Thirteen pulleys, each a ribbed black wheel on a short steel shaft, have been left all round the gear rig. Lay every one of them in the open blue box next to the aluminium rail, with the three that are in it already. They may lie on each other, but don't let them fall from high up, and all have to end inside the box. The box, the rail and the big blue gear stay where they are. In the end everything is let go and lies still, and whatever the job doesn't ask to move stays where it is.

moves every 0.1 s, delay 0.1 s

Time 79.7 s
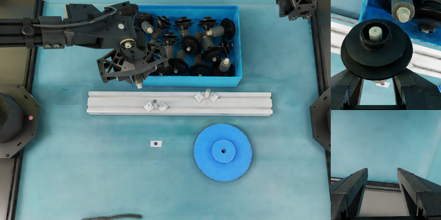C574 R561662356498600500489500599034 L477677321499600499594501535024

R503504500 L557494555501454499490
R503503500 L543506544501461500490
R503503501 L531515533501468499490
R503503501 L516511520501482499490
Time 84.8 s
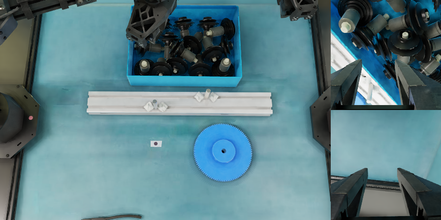C574 R562662356499600499489501599034 L484664342499600500553501585034

L496498500
L499497501
L499497501
L499497501
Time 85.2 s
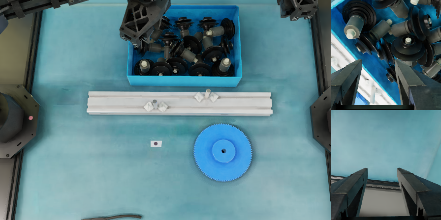C574 R562662356499600499489501599034 L483664342499600500553501585034

hold
hold
hold
hold
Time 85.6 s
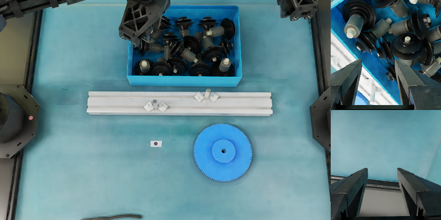C574 R562662356499600499489501599034 L483664342499600500553500585034

hold
hold
hold
hold
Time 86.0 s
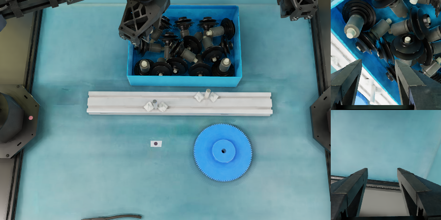C574 R562662356499600499489501599034 L483664342499600500553500585034

hold
hold
hold
hold
